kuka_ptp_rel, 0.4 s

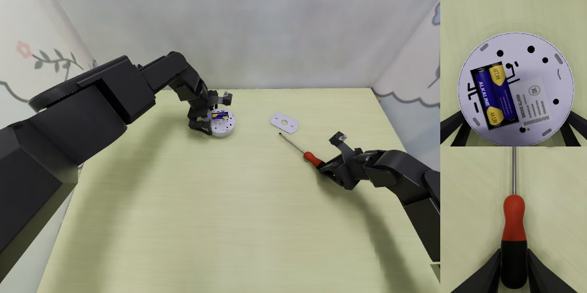R joints 5 32 1 -95 -32 37 59, 454 -287 22, 38 33 -87, 64 -77 -1, 29. L joints 58 -9 -65 35 7 -70 -17, 629 55 22, -7 -37 -93, -98 18 0, 94. Torso joints 60. Base. Camera 218 27 556, 50 0 -86, 0 -100 0

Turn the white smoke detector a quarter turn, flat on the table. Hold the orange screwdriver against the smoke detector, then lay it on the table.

R: PTP_REL {A1 -0.10, A2 0.04, A3 -0.01, A4 0.03, A5 0.06, A6 0.00, A7 -0.08}
R: GRIP(63.6)
L: GRIP(100.0)
